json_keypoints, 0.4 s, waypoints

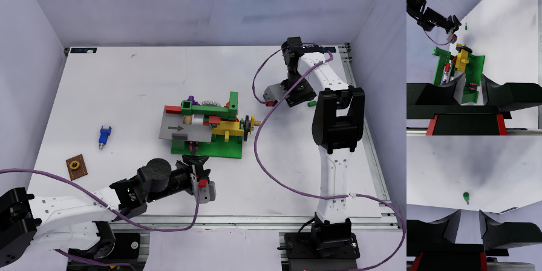R 493 -332 70, 12 -23 -97, 94 34 4, 43. L 195 11 153, 43 -85 -29, -71 -12 -69, 37. Camera -155 3 955, 48 2 -88, 0 -100 -2
{"right": {"points": [478.0, -304.1, 186.1, 463.1, -342.4, 69.0, 522.4, -320.9, 71.5]}, "left": {"points": [142.4, 113.0, 188.2, 174.3, 7.3, 133.1, 215.0, 14.3, 173.0]}}

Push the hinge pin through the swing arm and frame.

{"right": {"points": [470.0, -309.1, 166.5, 452.8, -354.3, 52.1, 512.8, -333.0, 52.4]}, "left": {"points": [141.4, 112.4, 188.3, 174.5, 7.0, 133.3, 214.8, 14.3, 173.4]}}
